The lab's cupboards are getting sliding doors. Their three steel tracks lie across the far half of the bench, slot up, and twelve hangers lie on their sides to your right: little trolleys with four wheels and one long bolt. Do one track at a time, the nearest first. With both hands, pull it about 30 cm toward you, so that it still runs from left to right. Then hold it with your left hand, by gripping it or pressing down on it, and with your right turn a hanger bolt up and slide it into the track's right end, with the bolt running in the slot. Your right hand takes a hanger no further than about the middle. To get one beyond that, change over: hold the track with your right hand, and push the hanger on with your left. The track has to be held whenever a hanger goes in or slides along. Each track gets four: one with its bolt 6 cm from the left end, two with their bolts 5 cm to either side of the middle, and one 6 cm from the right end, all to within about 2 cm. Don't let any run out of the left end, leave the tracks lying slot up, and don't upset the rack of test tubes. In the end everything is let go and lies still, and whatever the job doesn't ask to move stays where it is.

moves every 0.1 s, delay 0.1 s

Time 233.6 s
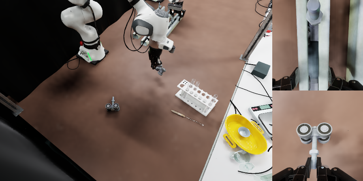C554 R514697432487599497532502405012e434563469 L577719600500600500415500553057e569567676

R506496566494524523490
R507494567495524523490
R500496560499525523490
R503497562501525523490
R504495566503525522490
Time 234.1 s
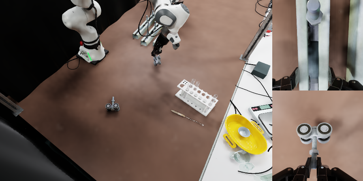C554 R514697469447585508487501401012e450573467 L577719600500600500415500553057e569567676

R503494566504524522490
R503498563506524520490
R503502561508523519490
R503507540506515513490
R501509521503508507490
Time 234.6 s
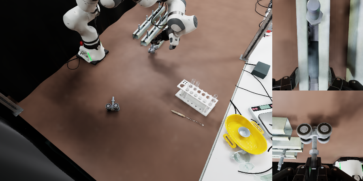C554 R515699501431560541449502414012e464587464 L577719600500600500415500553057e569567676

R501504505499503503490
R501500501
R500498498
R500498498
R500497498
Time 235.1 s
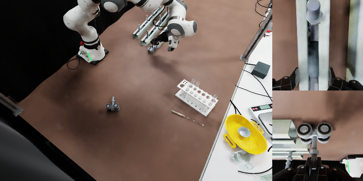C554 R515701503431558543447500415012e467591463 L577719600500600500415500553057e569567676

R500497498
R500497498
R500497498
R499498498
R499498499
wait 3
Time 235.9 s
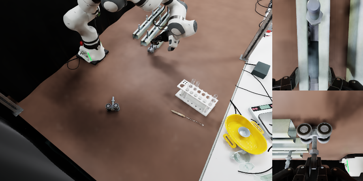C554 R515701503431559542447499415012e467591463 L577719600500600500415500553057e569567676

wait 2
R501501501
R502501502499500500490
R504503506497500500490
R505504508496499499490
R504503507
R503502503
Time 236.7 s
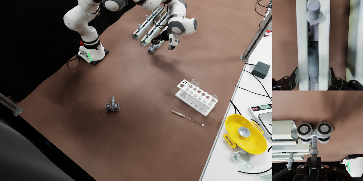C554 R516702506431561539448496415012e468591465 L577719600500600500415500553057e569567676

R504500503
R506500507
R506500509
R504500506
R502500501
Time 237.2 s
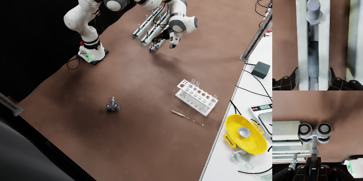C554 R518702508431561539448496415012e469591466 L577719600500600500415500553057e569567676

hold
hold
hold
hold
hold
hold
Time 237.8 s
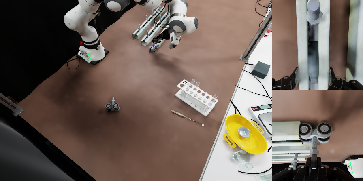C554 R518702508431561540448496415012e470592467 L577719600500600500415500553057e569567676

hold
R501500502
R503500504
R507500510
R510500515
R512500518
R512500518
R512500516500501500490
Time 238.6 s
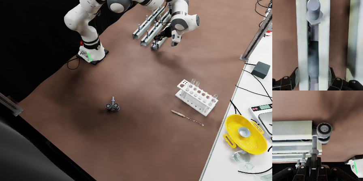C554 R523702516431561540448497415012e472595469 L577719600500600500415500553057e569567676

R511500516
R507500511500500500522
R504500506500500501522
R501505502500500501521
R501513501499500500512
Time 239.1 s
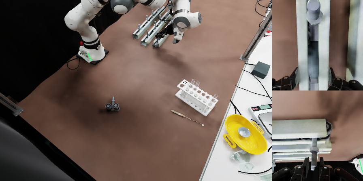C554 R526701521431560541447496415032e475598471 L577719600500600500415500553057e569567676

R499518502
R500518503
R507511511498500496500
R515507519497500494500
R524503535495499491500
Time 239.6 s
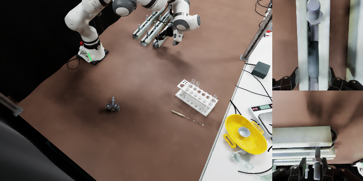C554 R528707525433563540446497416034e477600474 L577719600500600500415500553057e569567676

R529503544493499489500
R531505548493500488500
R531505545494500489500
R531505542494500489500
R533505543494499489500
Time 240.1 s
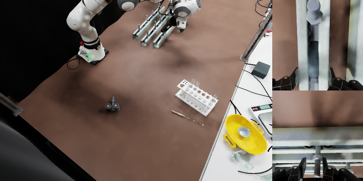C554 R543707549446578533446499416034e479601486 L577719600500600500415500553057e569567676

R526505536495499491500
R521504527496500493500
R512505510498500496500
R506503503
R501503499
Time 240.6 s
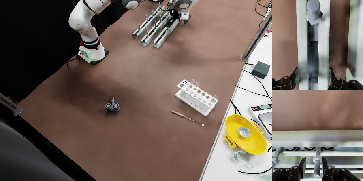C554 R551707561454584529447500415034e481605495 L577719600500600500415500553057e569567676

R501503499
R501503499
R501503499
R501502500
hold
hold
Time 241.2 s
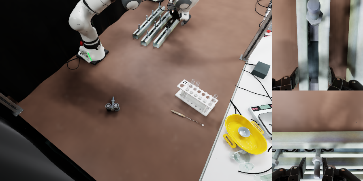C554 R551708561454584528447499415034e481605495 L577719600500600500415500553057e569567676

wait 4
R499492499
R499483499
R498467497
R496458496
R493472478499504498500
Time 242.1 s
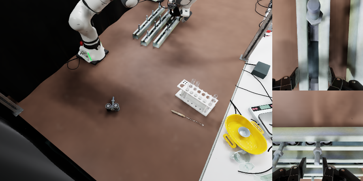C554 R552697560455585528447500415034e478598493 L577719600500600500415500553057e569567676

R490490461497507495500
R484503439495511493500
R482501429494513492500
R481498425493513491500
R481500427493512491500
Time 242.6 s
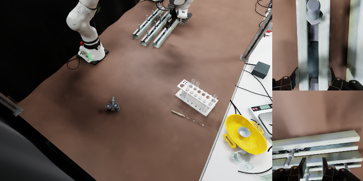C554 R547694528471592525432499427034e463579485 L577719600500600500415500553057e569567676

R482502428492513492500
R483502427492513492500
R482501427491513492500
R482501427491512493500
R482501427490512494500
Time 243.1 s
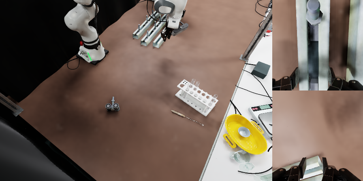C554 R539694489490598515417500445034e446565481 L577719600500600500415500553057e569567676

R484501426490513494500
R479502428489513495500
R474502431489512495500
R460501441488512496500
R447500449489513496500
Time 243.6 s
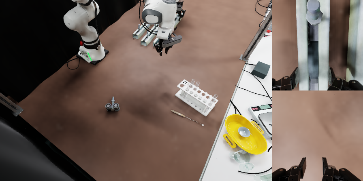C554 R528694452501600497406500466034e434560481 L577719600500600500415500553057e569567676

R437500455488513497500
R436500455488513497500
R436501454488513498500
R436501455488512498500
R436500454487512499500
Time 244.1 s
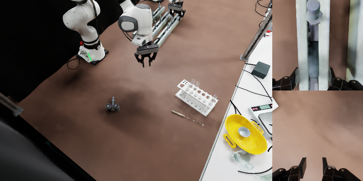C554 R496694427502597475401500489034e420555485 L577719600500600500415500553057e569567676

R436501455487513499500
R437502455488513500500
R437502455488512500500
R438512456488512501500
R438522456488512502500
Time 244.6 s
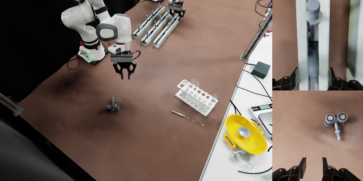C554 R463695403494589455401500513034e414555483 L577719600500600500415500553057e569567676

R452533465491510501500
R464534469492508501500
R483523485496504500500
R497510496
R502500502
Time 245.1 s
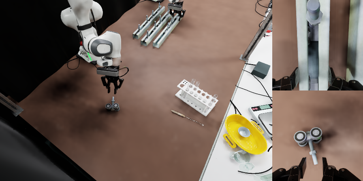C554 R448707391487584447403500524034e417558468 L577719600500600500415500553057e569567676

R499500502
R499500502
hold
hold
hold
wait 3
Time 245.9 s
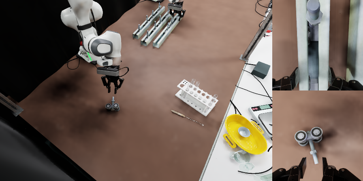C554 R448707391487584447403500524034e418559467 L577719600500600500415500553057e569567676

hold
R500505499
R500510498
R499525493
R499536488
R500531489500500500466
R501518493500500500466
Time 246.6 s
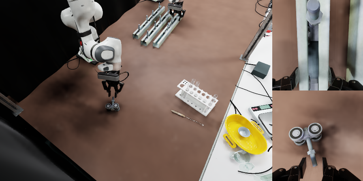C554 R447719388486584448403499524030e420562459 L577719600500600500415500553057e569567676

R501503497499500500470
R499502500500500500480
R498502500500500500488
R500502501501500500488
R500502500501500500488
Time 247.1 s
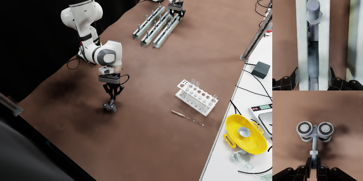C554 R447720387487584447403500524012e422565455 L577719600500600500415500553057e569567676

hold
hold
hold
hold
hold
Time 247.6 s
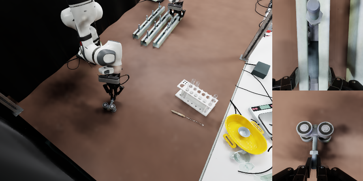C554 R448720388487584447403500524012e422565455 L577719600500600500415500553057e569567676

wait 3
R500497501
R500494501
R501484503
R501474505
R501467505
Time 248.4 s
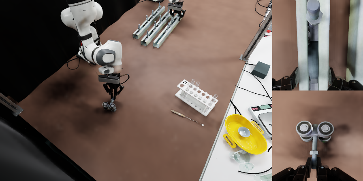C554 R448715389487585448403500524012e420563459 L577719600500600500415500553057e569567676

R500469505
R501479506505500499490
R502484507510500497490
R502483509520500494490
R501479512527500493490
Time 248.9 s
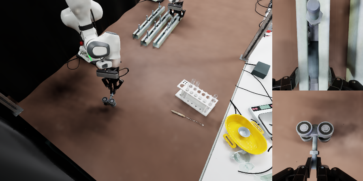C554 R449707392490592461403499524012e416558469 L577719600500600500415500553057e569567676

R503474514527500493490e493489538
R504468514528499492490e493490541
R508468524526495492490e492490543
R517469536525491491490e491490545
R535476562528484490490e492492543
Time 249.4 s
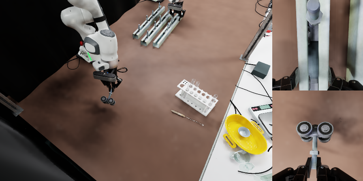C554 R448700393490597480403495524012e414556476 L577719600500600500415500553057e569567676

R549483580529477490490e494494538
R558489590529474492490e498496528
R557492587526475495490e503499515
R546494570520479500490
R535497556516481503490
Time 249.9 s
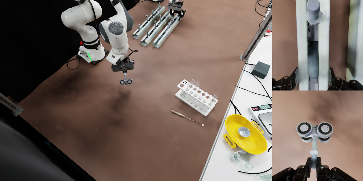C554 R471696431496598520401500483012e416555485 L577719600500600500415500553057e569567676

R537498560517481505490
R541497562517480505490
R539496560516480507490
R537496559516481508490
R537496559515481510490
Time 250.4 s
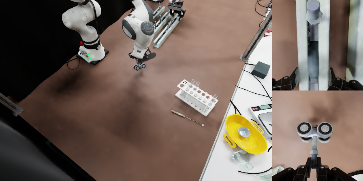C554 R490697463474586544414500448012e431560477 L577719600500600500415500553057e569567676

R537495559514480511490
R537496558513480513490
R537496558512480513490
R535500552510481513490
R532503547508483513490
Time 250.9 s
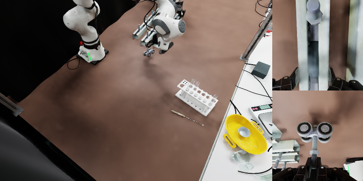C554 R509698495441566547438502421012e454575469 L577719600500600500415500553057e569567676

R520505528504489509490
R510506512501495505490e520521506
R500499498e503501505
R498495499
R499495502
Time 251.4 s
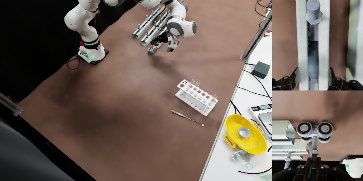C554 R515702503432559544446500416012e468588469 L577719600500600500415500553057e569567676

R498495501
R498495500
R498495501
R499496501
R499498501
hold
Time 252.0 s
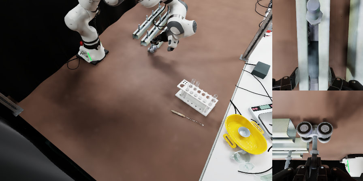C554 R514701503431559543447500415012e468588470 L577719600500600500415500553057e569567676

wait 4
R501500501
R502501501501500500490
R504502503503500500490
R506503504505500500490
R506503504503500500490
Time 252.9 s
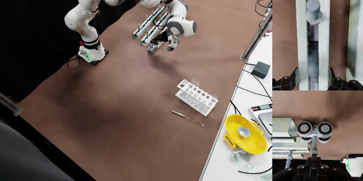C554 R515701504431557545446503416012e468588470 L577719600500600500415500553057e569567676

R504501503
R504500506
R506500508
R506501507
R504501504
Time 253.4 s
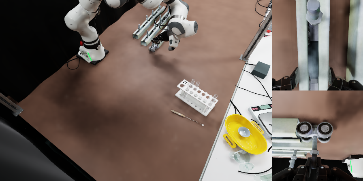C554 R518701507432557545447503416012e470590470 L577719600500600500415500553057e569567676

hold
hold
hold
hold
hold
hold
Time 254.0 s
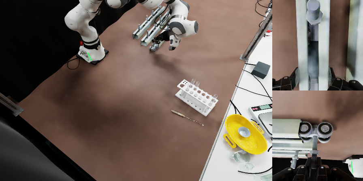C554 R518702507431557546447503416012e471591470 L577719600500600500415500553057e569567676

R501500502
R502500504
R507500510
R510501515
R512501519
R512500519
R512499518501500500490
